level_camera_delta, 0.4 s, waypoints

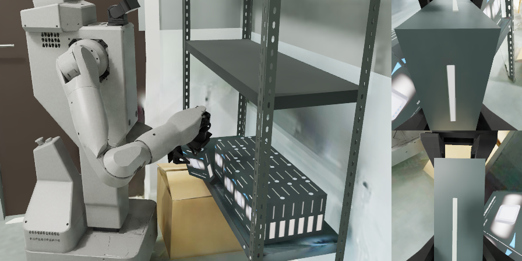R 6 707 1681, -6 88 47, 60 -34 72, 37. L -23 769 1734, 79 20 -57, -61 34 -72, 37. Camera 889, 0 34 94, 100 0 0

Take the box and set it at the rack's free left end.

R500499499500500500489 L501499499500500500485
